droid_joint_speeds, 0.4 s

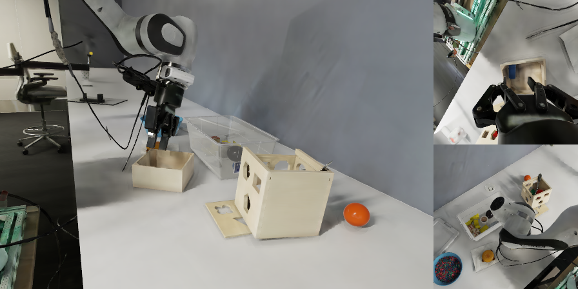R joints 25 1 -6 -128 -8 108 70, 411 105 97, -30 -24 -92, 67 64 -38, 61. Camera 208 -636 356, 44 85 -31, 90 -44 5

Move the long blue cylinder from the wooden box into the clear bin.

[0.00, -0.01, 0.00, -0.01, 0.00, 0.01, -0.01, 0.30]
